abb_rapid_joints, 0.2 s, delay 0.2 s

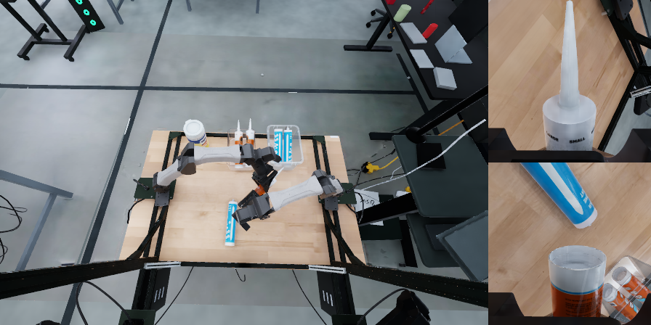R joints 25 129 116 -73 26 -28, -56 -41 137, 39 21 -90, 60 68 42, 43. L joints 3 136 128 -54 26 -40, -23 -79 144, -38 -48 -79, -61 -51 61, 44. Camera -291 23 1052, 41 0 -91, 2 -100 2
T_ROB_R: MoveAbsJ [24.6,128.6,115.8,-72.9,25.9,-27.7], vmax, fine, tool0;
T_ROB_R: g_MoveTo 43.4;
T_ROB_L: MoveAbsJ [3.3,135.9,128.4,-54.2,26.5,-40.4], vmax, fine, tool0;
T_ROB_L: g_MoveTo 43.6;

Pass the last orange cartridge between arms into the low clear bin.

T_ROB_R: MoveAbsJ [24.8,129.0,115.6,-73.0,25.4,-28.0], vmax, fine, tool0;
T_ROB_R: g_MoveTo 74.0;
T_ROB_L: MoveAbsJ [3.3,135.7,128.3,-54.2,26.0,-41.0], vmax, fine, tool0;
T_ROB_L: g_MoveTo 33.0;
